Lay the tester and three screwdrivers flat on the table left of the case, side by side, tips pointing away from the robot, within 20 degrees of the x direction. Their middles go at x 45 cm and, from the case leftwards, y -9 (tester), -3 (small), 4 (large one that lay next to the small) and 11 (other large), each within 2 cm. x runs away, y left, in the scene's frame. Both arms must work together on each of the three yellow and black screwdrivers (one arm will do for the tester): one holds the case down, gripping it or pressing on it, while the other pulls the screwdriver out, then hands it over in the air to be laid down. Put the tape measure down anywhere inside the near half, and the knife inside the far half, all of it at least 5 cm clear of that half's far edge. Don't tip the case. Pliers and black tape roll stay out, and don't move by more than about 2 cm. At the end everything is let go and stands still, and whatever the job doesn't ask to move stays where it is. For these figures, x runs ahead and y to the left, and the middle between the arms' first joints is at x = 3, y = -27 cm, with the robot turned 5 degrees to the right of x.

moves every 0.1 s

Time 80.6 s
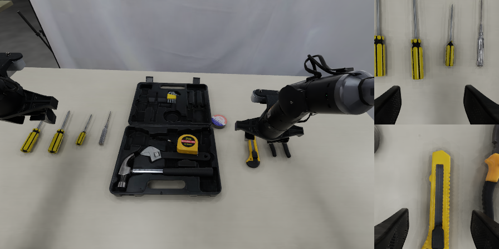C548 R558609332503595532600500492058 L420584321497594535600499510060

L497495490
L498497492
L499498494
L499499495
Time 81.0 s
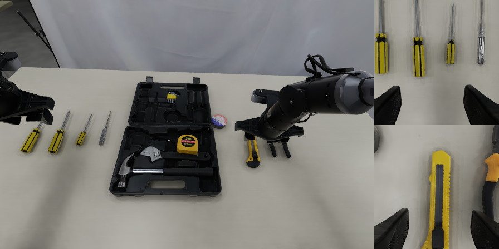C548 R558609332503595532600500492058 L419583320497593536599499510060

L499499496
L499499496
L499499496
L499499496
L499499496
L499499496
L500500497
hold
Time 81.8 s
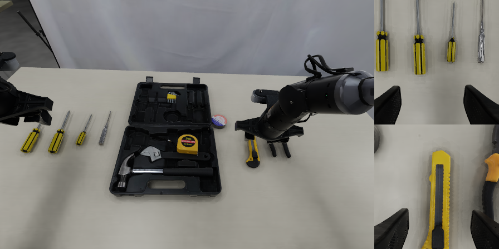C548 R558609332503595532600500492058 L419582319497594535599499510060

hold
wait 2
R500504500500500500493
R500509500500500500493
R500517500500500501495
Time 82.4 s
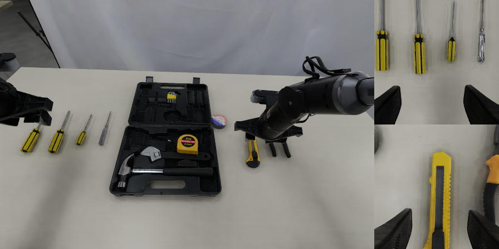C548 R558610333502595532600500492051 L419583319497594535599499510060

R501524500
R501525499
R501524499
R500518498
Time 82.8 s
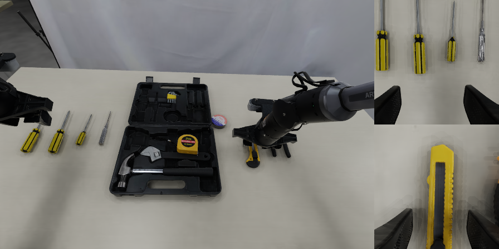C548 R558617333502595532600501492050 L419583319497594535599499510060

R500513498
R500507498
R500504498
R500504496499501499460
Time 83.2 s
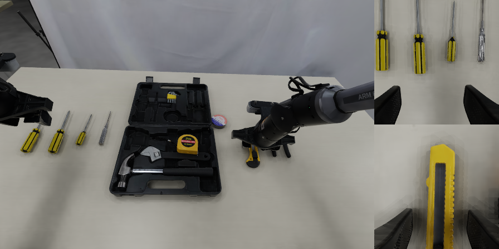C548 R558619334502594533600501492043 L419583319497594535599499510060

R500504496499501499460
R500504496498501500464
R499504495498500500477
R499504495498500500477
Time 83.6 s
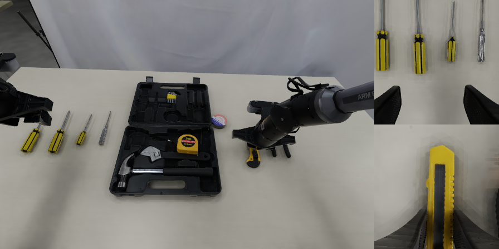C548 R558619334503594534600501491024 L419583319497594535599499510060

R499504495498500500477
R499504495
R499504495
R499500495
R499496495
R499481495
R499466495
R499460498
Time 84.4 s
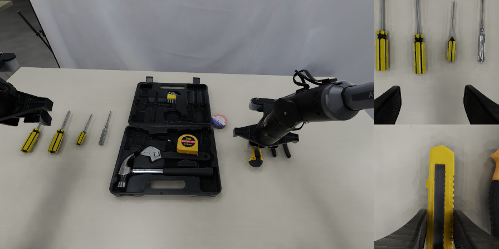C548 R559614332503595531600500490024 L419583319497594535599499510060

R498463500
R498476500
R499486499
R499493499
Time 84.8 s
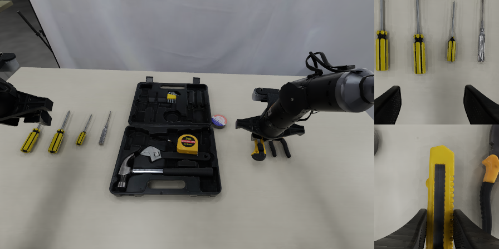C548 R558608333503595531600500490024 L419583319497594535599499510060

R499494500
R499494500
R499494500
R499494501
R499494501
R499494500
R499494500
R499494500
R499494501
R499494500
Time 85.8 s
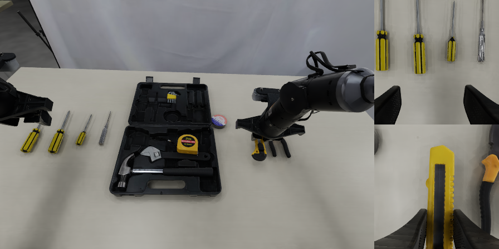C548 R558607332503595531600500491024 L419583319497594535599499510060

R499495501
R499496501
R499496501
R499496501
R499496501
R499496500
R499497500
R500498500
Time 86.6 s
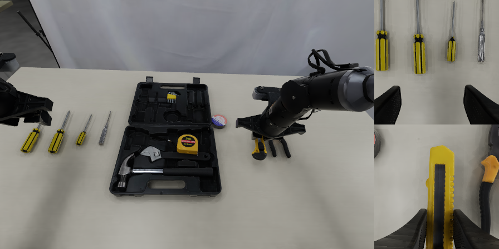C548 R558607333503595531600500490024 L419583319497594535599499510060

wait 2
R500496500
R500492500
R499491501
R499491501
R489492505501502501490
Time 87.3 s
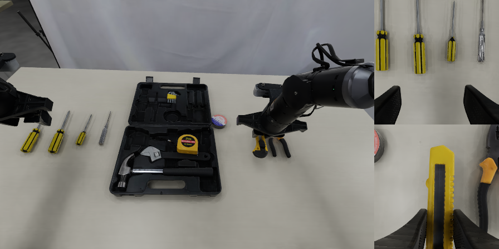C548 R558604333503595532600501490024 L419583319497594535599499510060

R480492509501504501490
R468492514502509503490
R462495516502512504490
R466499514501512503490
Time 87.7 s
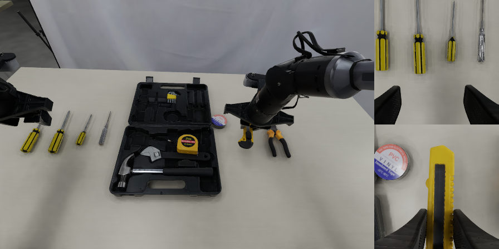C548 R548600338502594535598505481024 L419583319497594535599499510060

R465502514501514504490
R464504515502516504490
R468504513502515504490
R467504514502515504490
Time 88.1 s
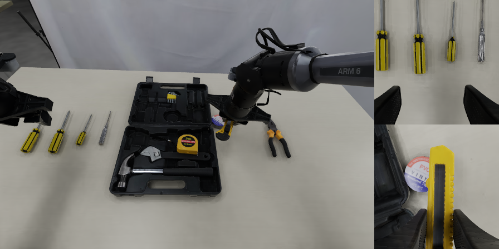C548 R536600342503593537593511466024 L419583319497594535599499510060

R465504515502516504490
R469504513502515504490
R467505513503516504490
R465506515503516504490
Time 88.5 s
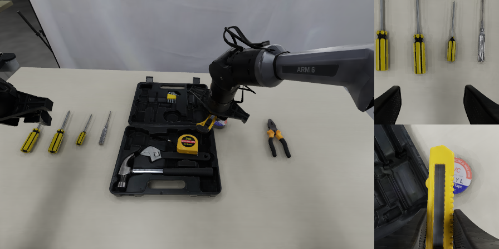C548 R527601346504592539587516453024 L419583319497594535599499510060

R468507514502515504490
R467507514502516504490
R465508514502516504490
R468508513502515503490
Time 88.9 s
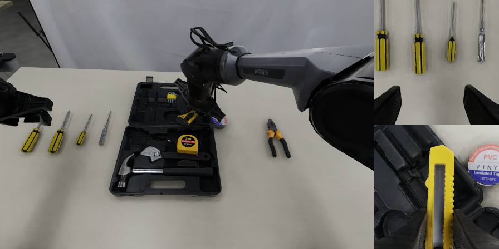C548 R513602352506591541574524438024 L419583319497594535599499510060

R466508513503515503490
R465508514503516503490
R468508513503515503490
R468511513502514503490
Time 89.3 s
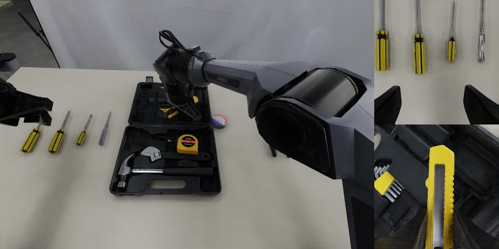C548 R502604357507590543563530428024 L419583319497594535599499510060

R467514514502513502490
R474513511501510501490
R480516506501507500490
R485518504500505499490
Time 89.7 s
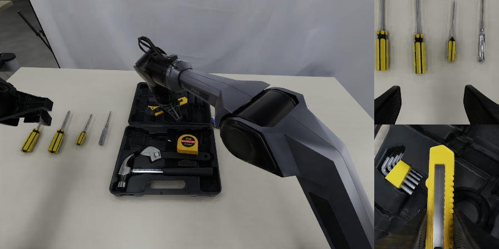C548 R492608361509589544553533422024 L419583319497594535599499510060

R491519503500503499490
R496518500
R500513498
R500509499
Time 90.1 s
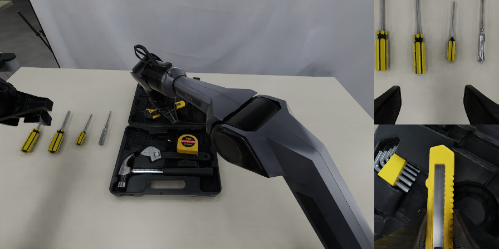C548 R491612362511590543551532420024 L419583319497594535599499510060

R500508498
R500507498
R500507498500500498519
R500507498500500498519
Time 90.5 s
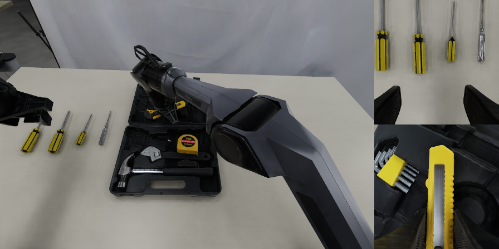C548 R491612362511589543551532420033 L419583319497594535599499510060

R500507498500500499516
R500507498
R500507498
R500506498
R500506498
R500505498
R500503498
R500491498502499499500
R500478498504499500500
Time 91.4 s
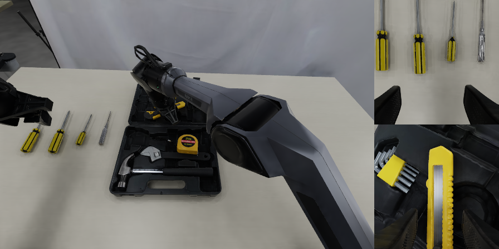C548 R491611362511589544551533420041 L419583319497594535599499510060

R508464493504496500500
R516456488504493500500
R525464483503489498508
R533475482501487496508
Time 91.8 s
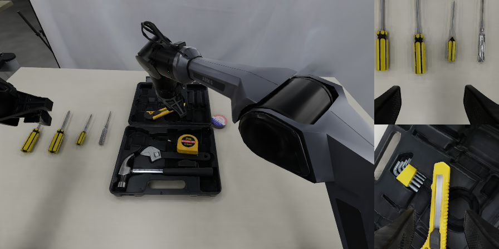C548 R496598357506588547556536425047 L419583319497594535599499510060

R537485482500486494505
R538490481499485493505
R537490479499484493500
R537490478499484493500
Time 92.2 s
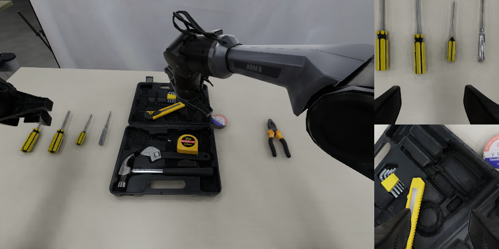C548 R509592351505588547569531435053 L419583319497594535599499510060

R525494484499488496500
R525495484499488496500
R528494482498487496500
R534493478498485494500
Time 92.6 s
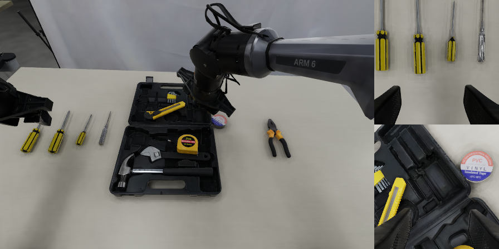C548 R518589346502589546579527444053 L419583319497594535599499510060

R526494484498489496500
R523496485499490496506
R521497486499490496506
R521497485499490496500
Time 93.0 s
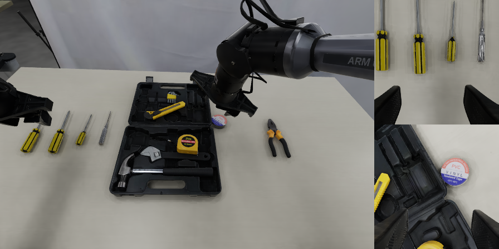C548 R526586341501589545585523453059 L419583319497594535599499510060

R519497488499491497500
R515498490499493498500
R511500492499495498500
R509501493499496498500
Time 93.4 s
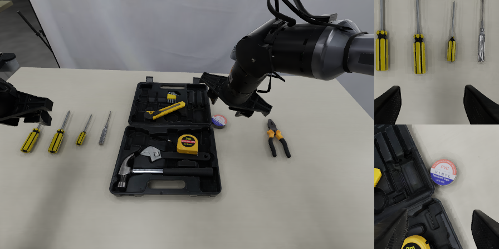C548 R531584338500590544589521459059 L419583319497594535599499510060

R508502494499496499500
R508502494499496499500
R508502494499496499500
R508501494499496498500
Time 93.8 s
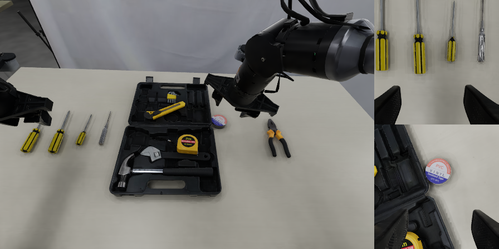C548 R534583337499590543590519462059 L419583319497594535599499510060

R506501495499497499500
R504502496
R503504497
R502505497
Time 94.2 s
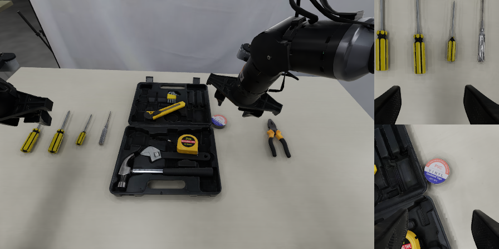C548 R535583336498590543591519464059 L419583319497594535599499510060

R501505497
R501504497
R501504498
R501504498
R501504498
R501504498
R501504498
R501504498
R501503498
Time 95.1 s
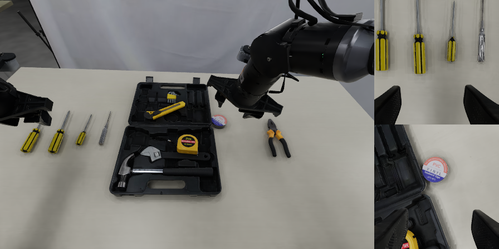C548 R535583336499590543591519464059 L419583319497594535599499510060

hold
hold
hold
hold
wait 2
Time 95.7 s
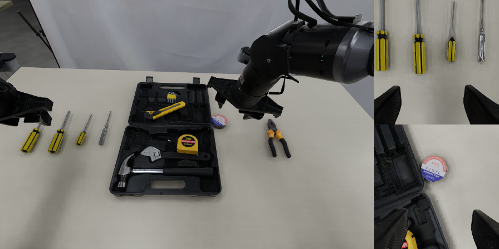C548 R535584335499591542591518464059 L419583319497594535599499510060

hold
hold
hold
hold
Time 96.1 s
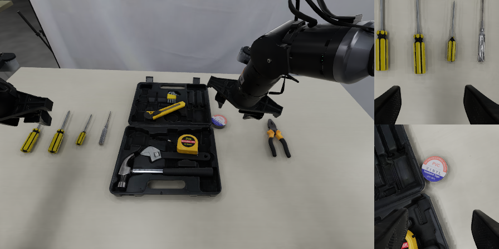C548 R535584336499590543591518464059 L419583319497594535599499510060

hold
hold
hold
hold
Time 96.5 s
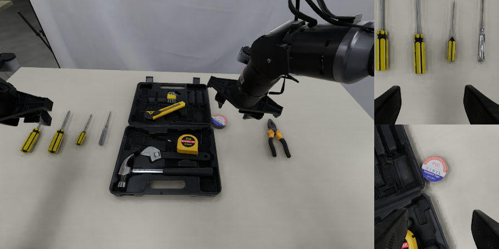C548 R535584336499590543591518464059 L419583319497594535599499510060

done
